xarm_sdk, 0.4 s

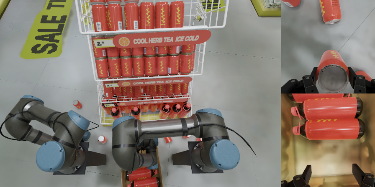R 69 10 181, -17 -2 -99, -10 100 -1, 87. L 208 519 150, 0 1 -100, 50 -87 0, 64. Camera -28 -9 1564, 42 -1 -91, -1 -100 0
right.set_servo_cartesian([69.2, 10.2, 180.7, -179.6, -9.8, -174.4])
right.set_gripper_position(845)
left.set_servo_cartesian([208.5, 519.1, 150.2, -179.8, -0.4, 29.8])
left.set_gripper_position(624)

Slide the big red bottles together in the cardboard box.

right.set_servo_cartesian([83.4, 10.7, 234.4, -179.8, -3.2, -174.6])
right.set_gripper_position(846)
left.set_servo_cartesian([208.5, 519.2, 150.2, -179.8, -0.3, 29.7])
left.set_gripper_position(437)
